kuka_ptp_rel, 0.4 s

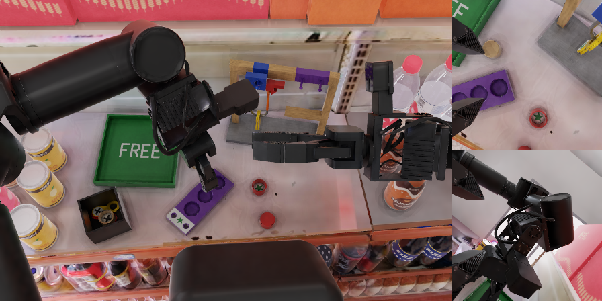R joints 140 -115 -150 -122 -125 44 21, 342 -16 256, 0 100 0, 64 0 -77, 75. L joints 72 152 83 -90 137 86 37, 399 85 48, 2 -2 -100, -86 -51 -1, 65. Camera 1 -2 852, 49 4 -87, 2 -100 -4

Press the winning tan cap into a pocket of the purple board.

R: GRIP(75.1)
L: PTP_REL {A1 -13.15, A2 -0.10, A3 -16.79, A4 -14.18, A5 -48.51, A6 -19.84, A7 -52.03}
L: GRIP(45.8)
